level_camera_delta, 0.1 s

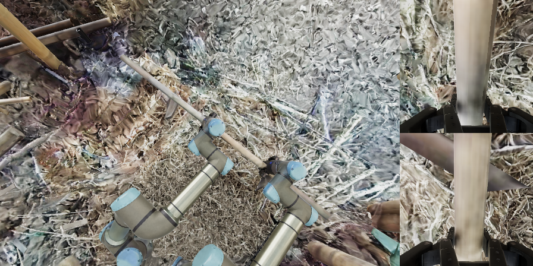R 351 1139 73, -15 98 12, -63 0 -77, 41. L 31 1149 336, -14 92 36, -62 20 -76, 41. Camera 1327, 0 97 22, 100 0 0

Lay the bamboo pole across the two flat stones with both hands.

R513505517500492501459 L497502496500493500460
